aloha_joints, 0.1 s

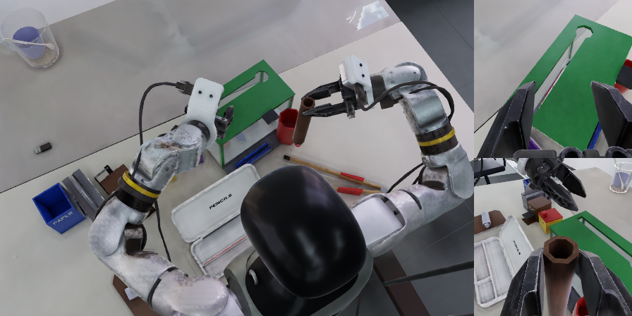R joints 2 -69 -37 -15 55 35 74, 237 -186 243, 39 85 -35, 91 -41 0, 24. L joints -77 37 -44 -7 -93 56 26, 339 -56 202, 54 -65 -54, -77 -64 0, 44. Camera -51 124 968, 34 -19 -92, -49 -87 0
[-1.350, 0.653, -0.762, -0.114, -1.632, 0.981, 0.455, 0.54, 0.029, -1.206, -0.650, -0.260, 0.954, 0.611, 1.295, 0.30]

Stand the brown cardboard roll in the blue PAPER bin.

[-1.148, 0.709, -0.633, -0.311, -1.649, 0.845, 0.474, 0.54, 0.051, -1.224, -0.645, -0.253, 0.979, 0.584, 1.283, 0.00]
